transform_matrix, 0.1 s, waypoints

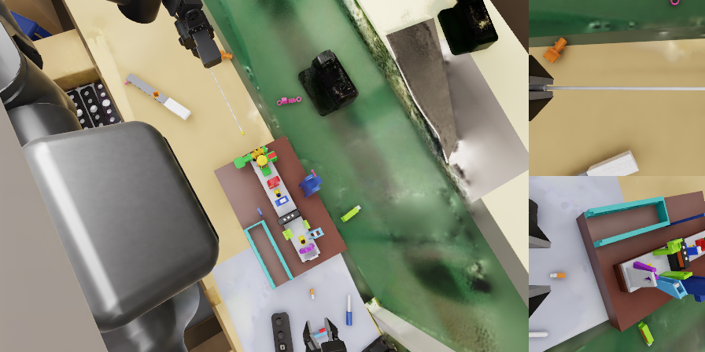R 199 -329 150, 21 55 -81, 94 -35 0, 37. L 276 447 174, 0 2 -100, -100 4 0, 7. Camera 192 -67 973, 8 16 -98, 88 -48 0
right matrix: 0.281 0.938 0.205 0.199 0.761 -0.348 0.548 -0.329 0.585 0.002 -0.811 0.150; gripper: 0.037
left matrix: -0.038 -0.999 0.001 0.276 -0.999 0.038 0.016 0.447 -0.016 0.000 -1.000 0.174; gripper: 0.007

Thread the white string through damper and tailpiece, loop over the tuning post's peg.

right matrix: 0.287 0.936 0.202 0.199 0.765 -0.351 0.540 -0.330 0.576 0.000 -0.817 0.150
left matrix: -0.096 -0.995 -0.007 0.279 -0.995 0.096 -0.005 0.371 0.006 0.007 -1.000 0.171; gripper: 0.000
